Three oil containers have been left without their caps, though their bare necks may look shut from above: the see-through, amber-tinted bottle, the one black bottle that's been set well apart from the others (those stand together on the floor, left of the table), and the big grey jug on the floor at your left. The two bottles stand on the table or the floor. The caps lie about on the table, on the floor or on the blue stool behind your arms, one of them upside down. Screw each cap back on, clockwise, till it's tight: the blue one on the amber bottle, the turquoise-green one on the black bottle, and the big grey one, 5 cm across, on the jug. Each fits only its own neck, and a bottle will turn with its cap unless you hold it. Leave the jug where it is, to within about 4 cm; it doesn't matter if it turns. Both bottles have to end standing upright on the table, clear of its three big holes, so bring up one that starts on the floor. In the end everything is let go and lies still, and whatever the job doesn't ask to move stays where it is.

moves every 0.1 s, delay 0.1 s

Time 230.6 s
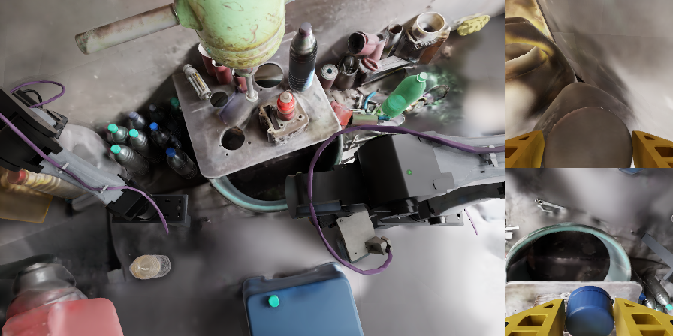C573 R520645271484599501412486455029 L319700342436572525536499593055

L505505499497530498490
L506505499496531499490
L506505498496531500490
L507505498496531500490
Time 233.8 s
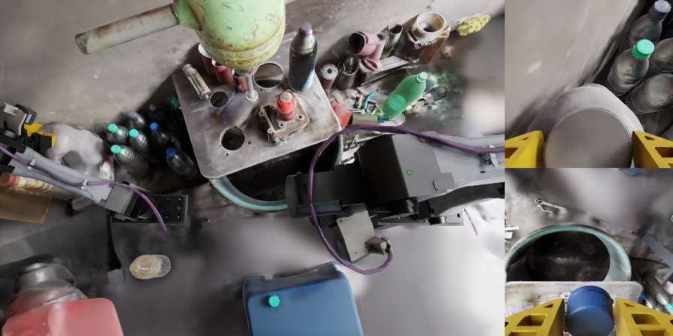C573 R520645271484599501412486455029 L321701342538575555583499444055

L507504498501508500490
L507504498500508500490
L507504499500506500490
L506504499500505500490
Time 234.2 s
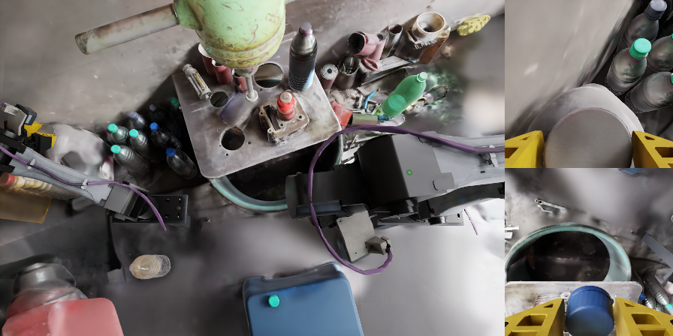C573 R520645271484599501412486455029 L321700342539574554581500441055

L505504499500504500490
L503504499
L502504499
L501504499
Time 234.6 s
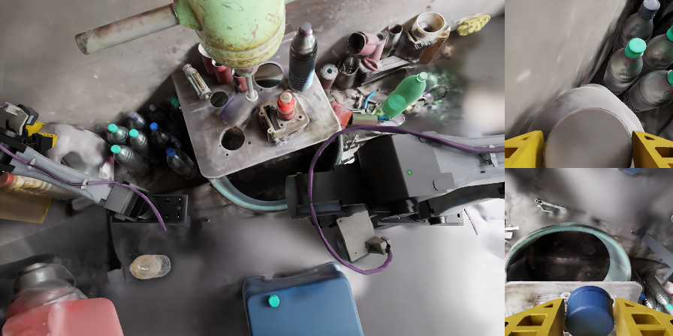C573 R520645271484599501412486455029 L322700342541574553579500438055

L501504499
L500504499
L500504499
L501503499
L500504499
L500503499
L500503499
L500503499
L500503499
L500503499499500500523
L500503499499500500523
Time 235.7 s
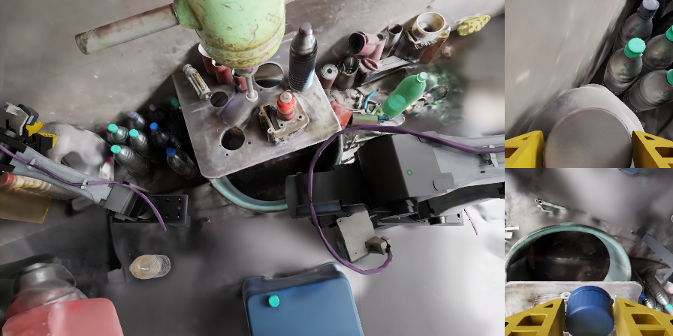C573 R520645271484599501412486455029 L322701342541574553578501437059

L502501499499498498515
L506492499498495495500
L506490499498495495500
L505490499498495495500
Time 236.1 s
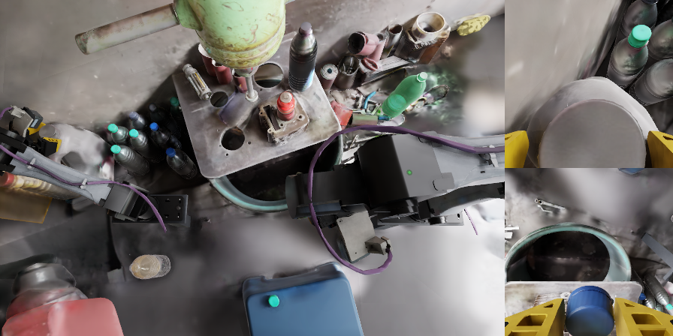C573 R520645271484599501412486455029 L321704342540575552576504435077

L503481497499496496500
L501474496499497497500
L500462488499495497500
L498451483500494497500
